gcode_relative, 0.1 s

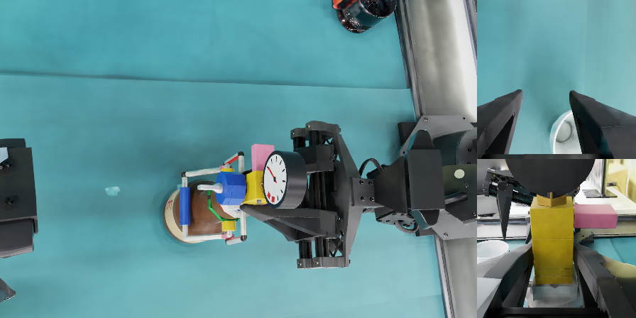R -43 -19 212, 7 99 10, 100 -7 -1, 26. L -98 207 126, -24 -57 -79, -94 -5 33, 35. Camera -114 199 696, 19 -38 -90, -9 -92 37

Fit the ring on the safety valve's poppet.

T1 G91 G1 X0.0 Y0.0 Z0.0 A0.0 B0.0 C0.0 S0.0
T2 G91 G1 X0.3 Y8.3 Z-1.5 A4.8 B2.7 C6.7 S34.3
